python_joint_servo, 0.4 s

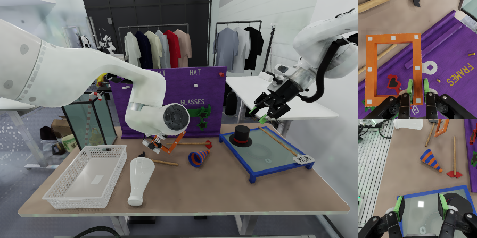R joints 23 -8 -28 -119 37 99 -112, 486 -311 246, -10 67 -73, 99 13 -1, 60. L joints -41 5 -2 -123 77 134 112, 558 72 173, 79 22 -57, 19 80 57, 17. Camera -74 -17 558, 88 2 -48, 1 -100 -4
right.servo_j([0.400, -0.136, -0.496, -2.080, 0.651, 1.724, -1.948])
right.gripper.move(0.060)
left.servo_j([-0.711, 0.081, -0.036, -2.150, 1.340, 2.335, 1.950])
left.gripper.move(0.017)

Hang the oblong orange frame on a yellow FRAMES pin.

right.servo_j([0.403, -0.108, -0.505, -2.061, 0.604, 1.694, -2.170])
left.servo_j([-0.734, 0.211, -0.033, -2.037, 1.478, 2.168, 2.096])
left.gripper.move(0.000)
